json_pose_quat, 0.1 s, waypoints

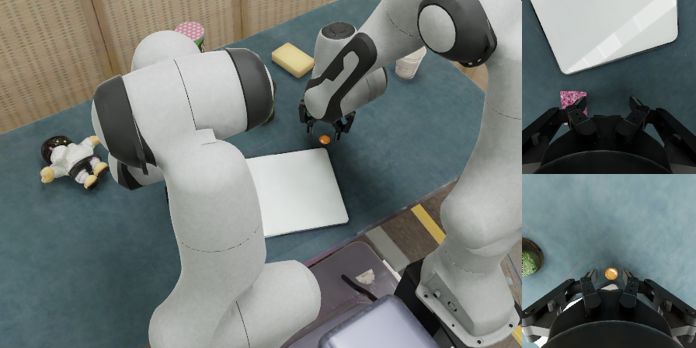R 460 -180 29, 0 0 -100, -67 -74 0, 56. L 454 205 25, 0 0 -100, -86 51 0, 85. Camera -293 346 1121, 52 -24 -82, -42 -91 0
{"right": {"position": [0.460, -0.180, 0.029], "rotation": [0.001, 0.933, -0.361, -0.002], "gripper": 0.056}, "left": {"position": [0.454, 0.205, 0.025], "rotation": [0.001, -0.494, 0.869, 0.000], "gripper": 0.085}}

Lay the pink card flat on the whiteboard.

{"right": {"position": [0.459, -0.180, 0.031], "rotation": [0.001, 0.932, -0.362, -0.001]}, "left": {"position": [0.479, 0.200, 0.032], "rotation": [0.000, -0.494, 0.869, 0.001]}}
